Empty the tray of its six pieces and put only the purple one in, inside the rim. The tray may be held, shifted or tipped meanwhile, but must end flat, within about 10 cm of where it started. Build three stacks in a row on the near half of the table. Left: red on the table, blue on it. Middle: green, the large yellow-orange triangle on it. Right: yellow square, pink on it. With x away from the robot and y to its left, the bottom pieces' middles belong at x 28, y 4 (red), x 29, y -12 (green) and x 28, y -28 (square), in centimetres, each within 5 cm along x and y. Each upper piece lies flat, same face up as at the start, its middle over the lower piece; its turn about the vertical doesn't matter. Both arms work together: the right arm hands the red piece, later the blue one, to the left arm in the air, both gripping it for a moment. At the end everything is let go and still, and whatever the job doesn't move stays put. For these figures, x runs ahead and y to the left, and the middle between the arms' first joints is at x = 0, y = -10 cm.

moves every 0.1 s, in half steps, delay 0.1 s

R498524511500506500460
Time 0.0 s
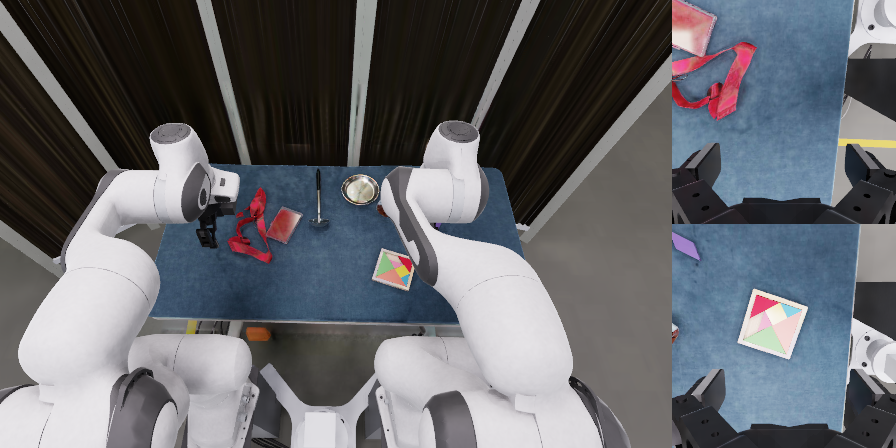C557 R555704378500600502501502400085e553621259 L428708377501600499503499400085e429621259

R496548521500510500460
R495570529498510500460
R495570531500510500460
R495560529500508500460
R495562527500508500466
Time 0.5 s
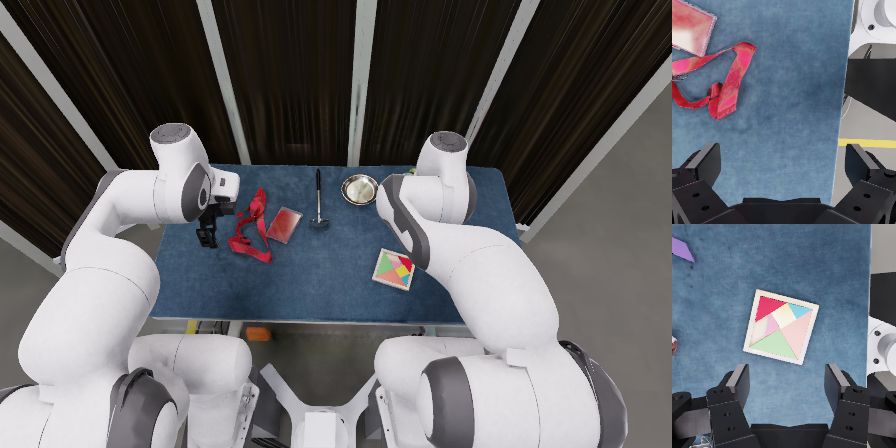C557 R554717384500600501493501400048e553617269 L428708377501600499503499400085e429621259

R495566527500510500475
R495566529500508500485
R495566527500508500495
R495564527500508500500
R497564527500508500500
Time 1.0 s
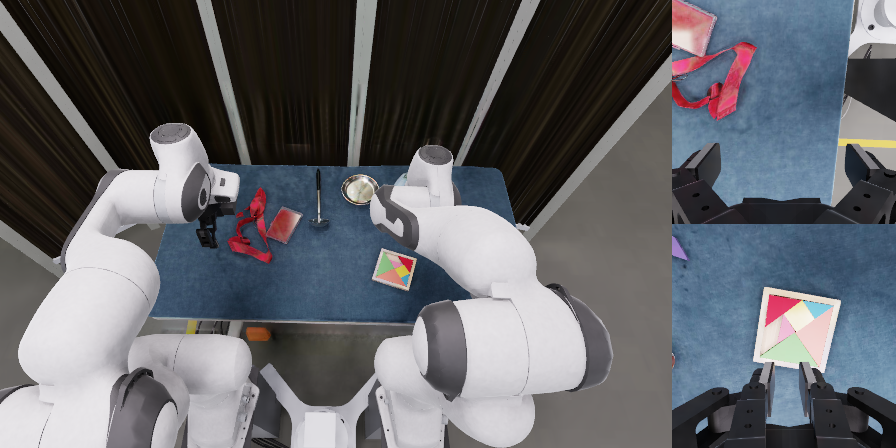C557 R552733390500600501485501401019e553614285 L428708377501600499503499400085e429621259

R494566525500508500500
R495566527500508500500
R496566525500508500500
R498566525500508500500
R498560521500508498500
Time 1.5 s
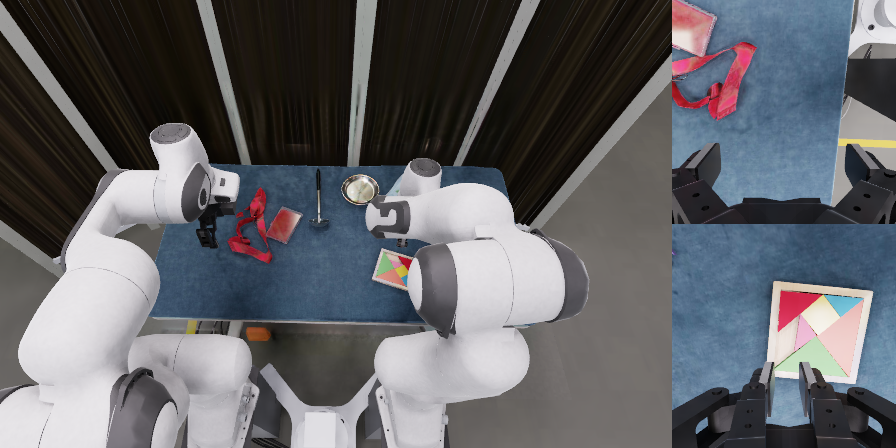C557 R551751396499600500477500403019e553614305 L428708377501600499503499400085e429621259

R497552517500506498500
R499540514500506500500
R500532510
R501528506500504500500
R499524504
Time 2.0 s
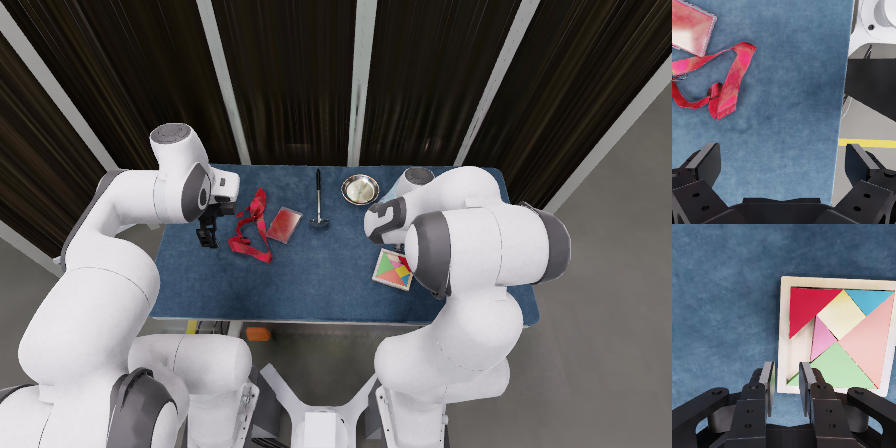C557 R551762399500600500472500404019e554617318 L428708377501600499503499400085e429621259

R499518504500504500500
R499516504
R499516504
R501516504500502500500
R501516504
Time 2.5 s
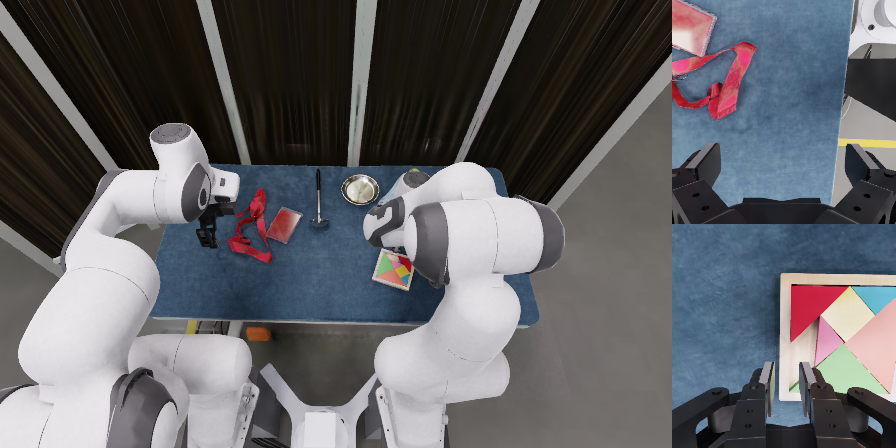C557 R550766400499600500470500405019e554618323 L428708377501600499503499400085e429621259

R501512504500502498500
R500506502
hold
hold
hold
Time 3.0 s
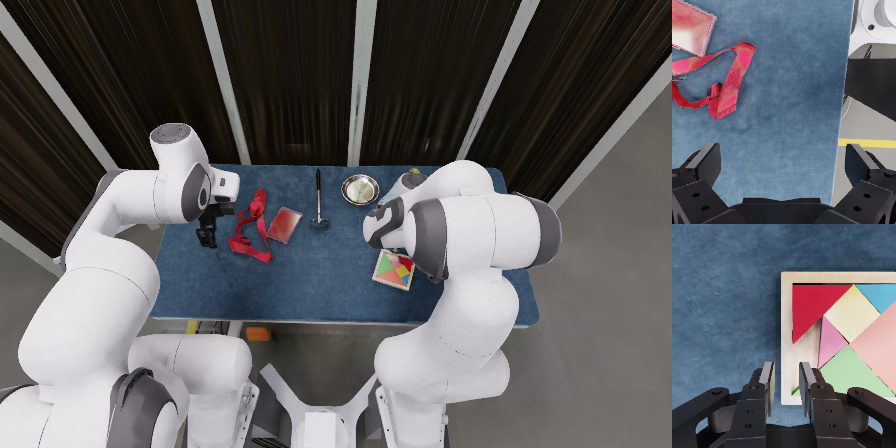C557 R550768400500600500469500405019e554619326 L428708377501600499503499400085e429621259

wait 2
R500520502
R500540502
R498544502
R500528502
R500508502
R500508500
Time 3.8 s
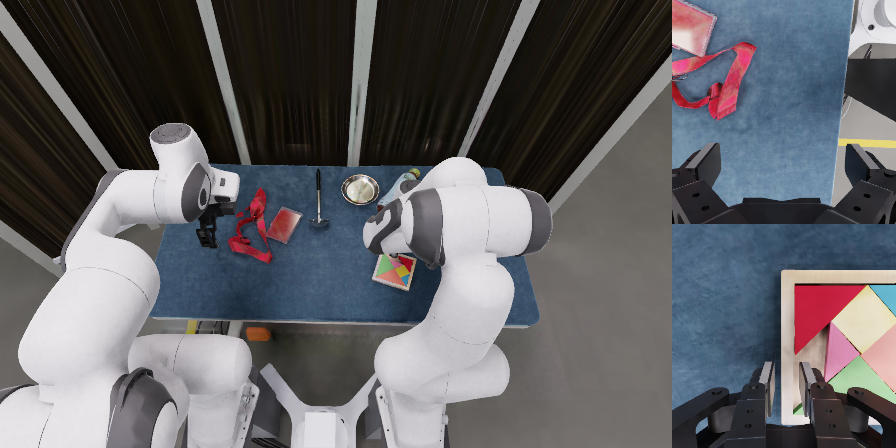C557 R550775400500600500469500405019e554622332 L428708377501600499503499400085e429621259

R500508500
R498504500
R500500502500502500481
R500500500500502500481
R500500500500500500485
